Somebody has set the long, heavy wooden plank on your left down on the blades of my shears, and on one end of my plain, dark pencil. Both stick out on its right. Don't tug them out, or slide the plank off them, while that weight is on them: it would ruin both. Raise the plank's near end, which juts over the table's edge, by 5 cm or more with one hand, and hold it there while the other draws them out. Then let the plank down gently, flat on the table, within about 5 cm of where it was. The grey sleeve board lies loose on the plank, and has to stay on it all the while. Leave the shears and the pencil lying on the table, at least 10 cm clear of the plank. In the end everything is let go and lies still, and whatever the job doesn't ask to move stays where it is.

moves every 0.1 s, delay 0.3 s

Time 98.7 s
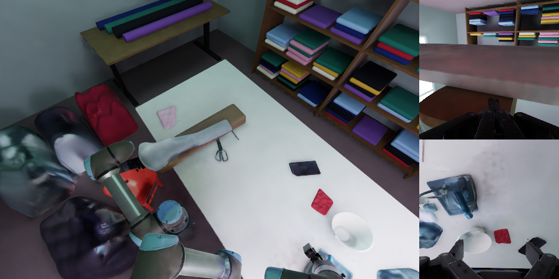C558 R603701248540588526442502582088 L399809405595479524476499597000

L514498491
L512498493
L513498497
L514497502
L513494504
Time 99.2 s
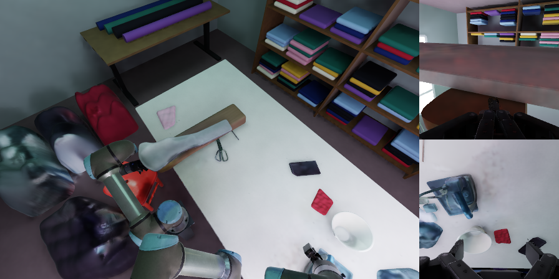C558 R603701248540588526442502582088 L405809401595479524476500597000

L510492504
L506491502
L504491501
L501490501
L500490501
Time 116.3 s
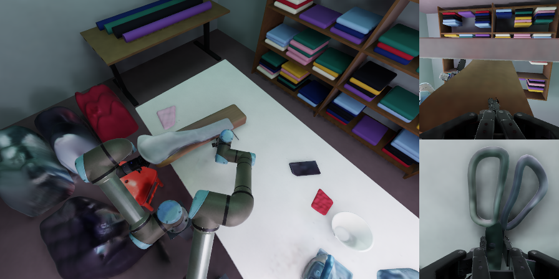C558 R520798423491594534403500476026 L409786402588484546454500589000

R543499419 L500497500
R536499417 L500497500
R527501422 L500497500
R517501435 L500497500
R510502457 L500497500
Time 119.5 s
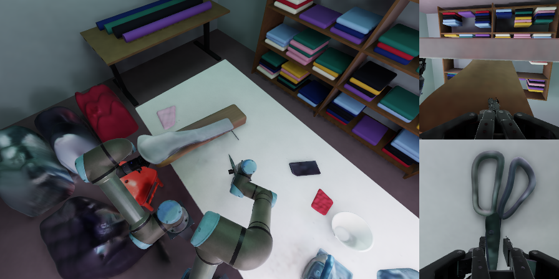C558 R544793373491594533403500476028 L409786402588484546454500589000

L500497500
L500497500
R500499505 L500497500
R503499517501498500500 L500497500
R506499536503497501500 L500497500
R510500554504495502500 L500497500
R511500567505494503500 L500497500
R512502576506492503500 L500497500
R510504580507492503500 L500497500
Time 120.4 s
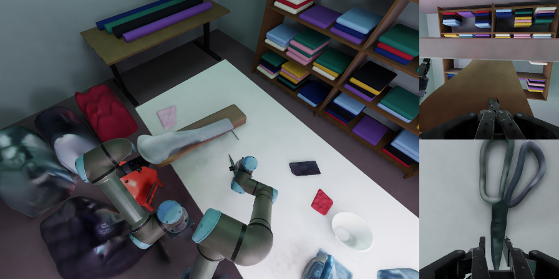C558 R546792381490593535404500474028 L409786402588484546454500589000

R509507582507491503500 L500497500
R506508578507491503500 L500497500
R505510572507491503500 L500497500
R502511564507492503500 L500497500
R500512554506493502500 L500497500
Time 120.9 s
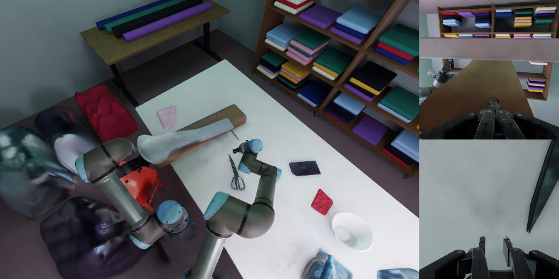C558 R551792416481588543407499462028 L409786402588484546454500589000

R498510543505494502500 L500497500
R497510531504495501500 L500497500
R498507519503497501500 L500497500
R498505507 L500497500
R499503501 L500497500
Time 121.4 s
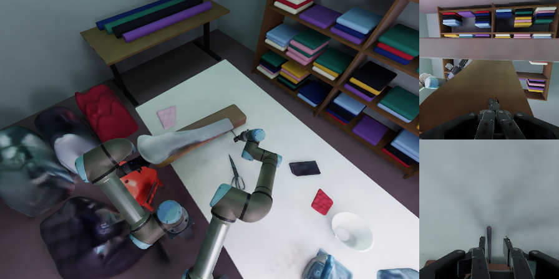C558 R552796442473583549412500452028 L409786402588484546454500589000

R499502500 L500497500
L500497500
L500497500
L500497500
L500497500
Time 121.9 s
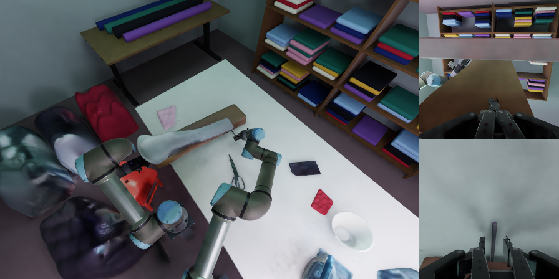C558 R551797445472582550413500450028 L409786402588484546454500589000

L500497500
L500497500
L500497500
L500497500
R500501500 L500497500
R500502500 L500497500
R500503500 L500497500
R500503500 L500497500
R500503500 L500497500
R500503500 L500497500
R500502500 L500497500
R500502500 L500497500
R500502500 L500497500
R500503500 L500497500
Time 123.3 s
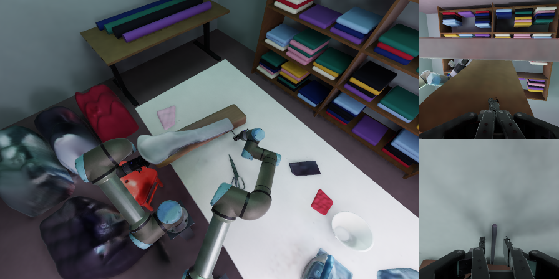C558 R551798445472582550413500450028 L409786402588484546454500589000

R500502499 L500497500
R500502499 L500497500
R500503499 L500497500
R500502500 L500497500
R500503500 L500497500
R500504500 L500497500
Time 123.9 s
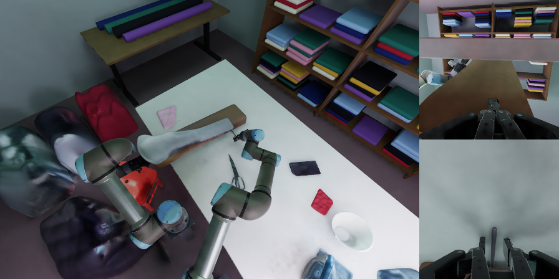C558 R551800445472582550413500450028 L409786402588484546454500589000

R500503500 L500497500
R500503500 L500497500
R500503500 L500497500
R500503499 L500497500
R500500500 L500497500
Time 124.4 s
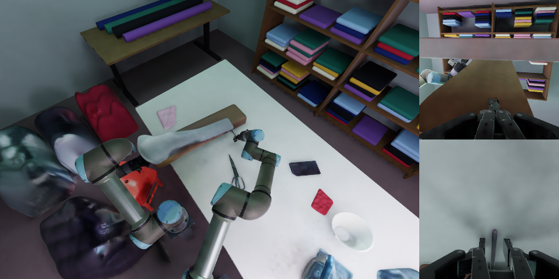C558 R551801445472582550413500450028 L409786402588484546454500589000

L500497500
R500499500 L500497500
L500497500
L500497500
R500499499 L500497500
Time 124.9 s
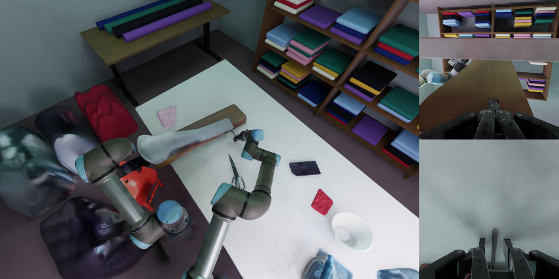C558 R551801445472582550413500450028 L409786402588484546454500589000

R500499499500500500472 L500497500
R500499499500500500472 L500497500
R500498500501500500472 L500497500
R501499500500500500488 L500497500
R501498500500500500494 L500497500
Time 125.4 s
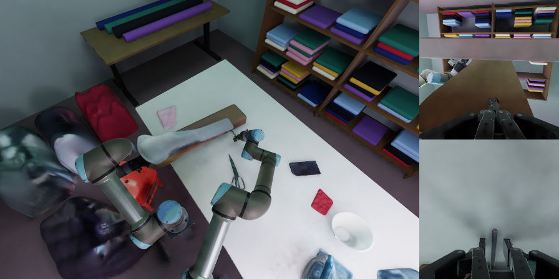C558 R551801445471582550413500450020 L409786402588484546454500589000

R501499500500500500494 L500497500
R501500500501500500494 L500497500
L500497500
L500497500
L500497500
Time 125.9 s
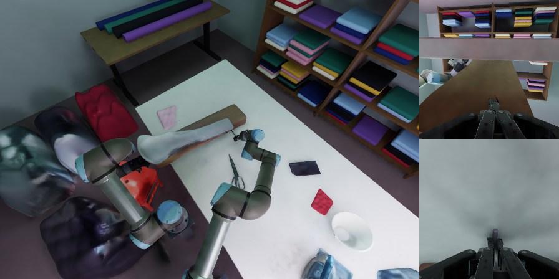C558 R551800445471582550413500450007 L409786402588484546454500589000

L500497500
R500498500 L500497500
R500496500 L500497500
R500497500 L500497500
L500497500
L500497500
L500497500
L500497500
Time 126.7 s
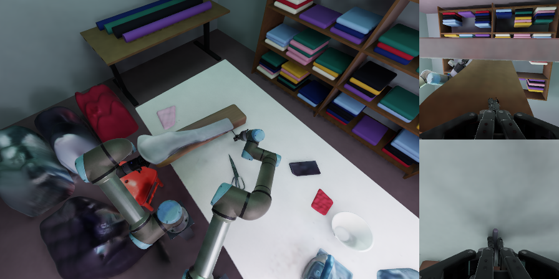C558 R551799445471581550413500450007 L409786402588484546454500589000

L500497500
L500497500
L500497500
R505501495 L500497500
R519501481 L500497500
R537499461499500499494 L500497500
R551497442 L500497500
R554497428 L500497500
R549498421 L500497499
R539498422 L500497499
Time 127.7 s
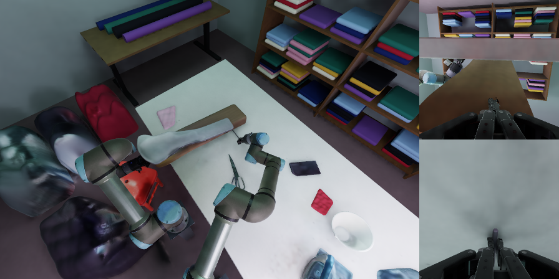C558 R559800436472582550413500450007 L409786402588484546454500589000

R528498434 L500497500
R517498456500500501494 L500497500
R507498481 L500497500
R501499496 L500497499
L500497499
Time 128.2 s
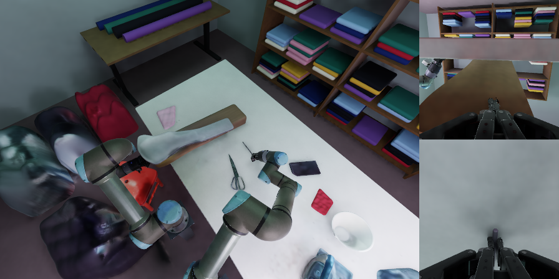C558 R578799404472582550413500450006 L409786402588484546454500589000

L500497499
L500497500
L500497500
L500497500
L500497500
L500497500
R500500500 L500500499
R500501500 L500503499
R500502500 L499508499
R500502500 L499511499
R500503500500500500518 L499513499500501499500
R500503499500500500518 L499513499
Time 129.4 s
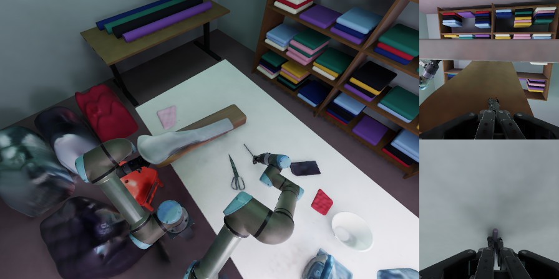C558 R579799401471582550413500450006 L408787402588484546454500589000

R500503499500500500519 L499513499
R499502499500500500509 L500513498
R500496499 L500514498
R501491497 L500514498501501499500
R501491498 L500508499
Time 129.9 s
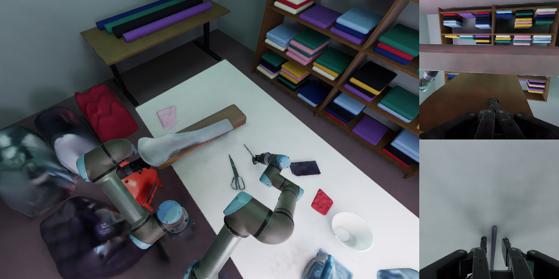C558 R579799401472582550413500450025 L408794402588484545454501589000

R502492497500500500540 L500507499
R503493496500500500540 L500508499
R504490494500500500540 L500510499
R504489494500500500540 L500508499
R504490494500500500538 L500505499
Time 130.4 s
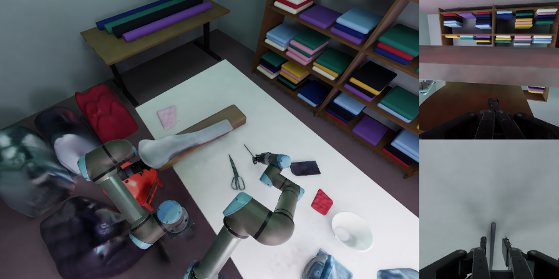C558 R579797400471582550413500450031 L408799401588483545454500589000

R504490494500500500526 L500505499
R504490494500500500514 L500504499
R504490494 L501504499
R504490494 L500504499
R504490494 L500504499
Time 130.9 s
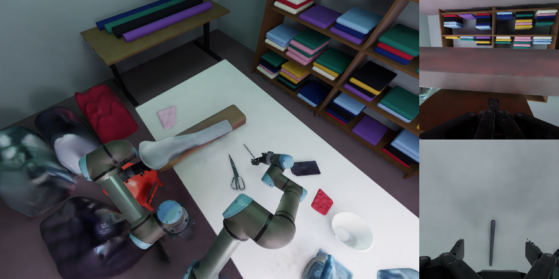C558 R581793398471582549413500450087 L408803401588483545455500589000

R504490494 L500506499
R504490494 L500509499
R503490494 L496509498
R503490494 L493507497
R503492495 L488505495
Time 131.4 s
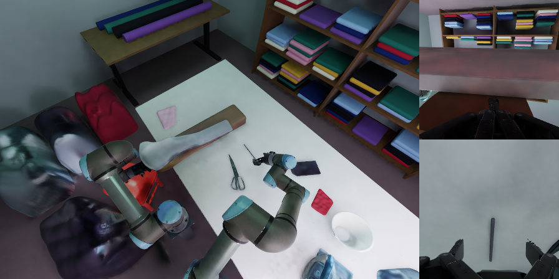C558 R582789396471582549413500450088 L408806401588483544455500589000

R503493496 L487503493
R503494497 L485502492
R502495497 L486501493
R502495496 L485501493501499500535
R502495496 L485501493501499499535
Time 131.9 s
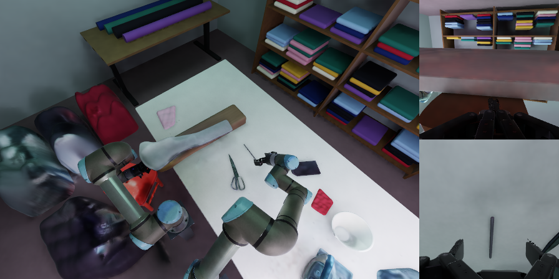C558 R583785394471582549413500450088 L404808399588483544455500589000

R503494496 L485501492500500500534
R502495497 L486501493500500500521
R501496498 L491501495500500500507
R501496498 L492500497500500500540
R502496498 L492501496500500500540
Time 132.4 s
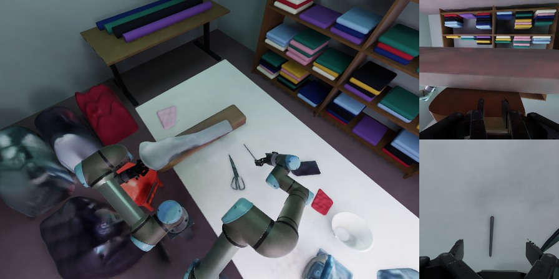C558 R584783392471582549413500450088 L398808396588482544455500589032

R502496497 L490500495500500500540
R502497498 L490499495501499500538
R502496498 L492501495500500500525
R502496498 L492501496500500501512
R502496499 L494501497
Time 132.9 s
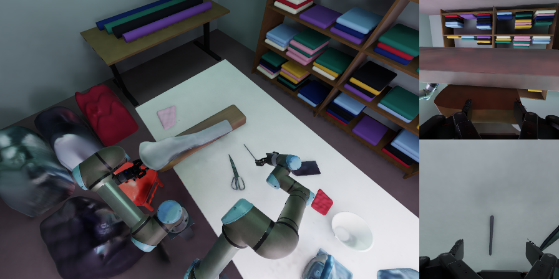C558 R585782392471582549413500450088 L393808394588482544455500589069

R501497499 L495499498
R501497499 L495497498
R501497498 L495496499
R501497498 L495496498
R501498499 L496496499
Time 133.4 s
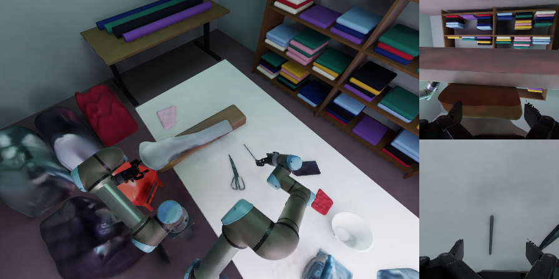C558 R585781391471582549413500450088 L391808392588482544455500589088

R501498499 L496497498
R501498499 L497497499
R502498499 L496498499
R501498499 L497498500
L497498499
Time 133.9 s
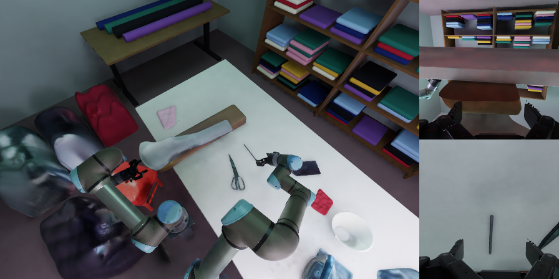C558 R585780391471582549413500450088 L389806391588482544455500589088

L498498499
R501499499 L497497499
L497497499
R500499499 L497497499
R500499499 L497498499
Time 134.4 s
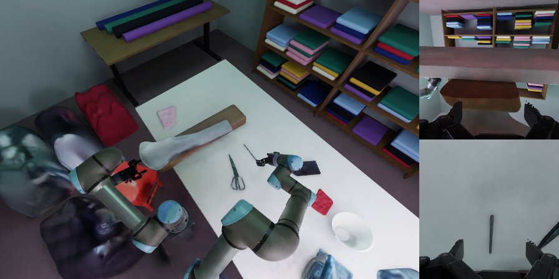C558 R585780390471582550413500450088 L388806391588482544455500589088

L497498500
L497498500
R500499500 L497498499
L498498499
L499499500
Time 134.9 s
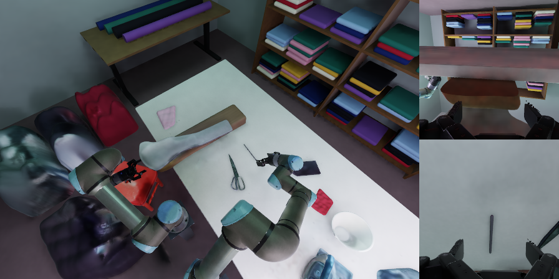C558 R586780390471582550413500450088 L387805390588482544455500589088

hold
hold
hold
hold
hold
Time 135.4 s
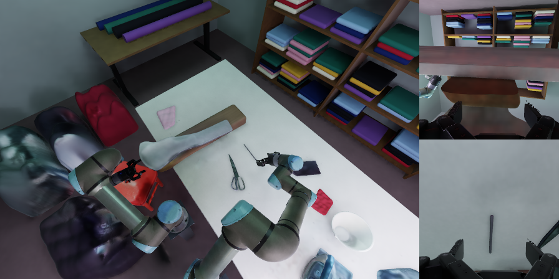C558 R585779390471582550413500450088 L387804390588482544455500589088

hold
hold
hold
hold
hold
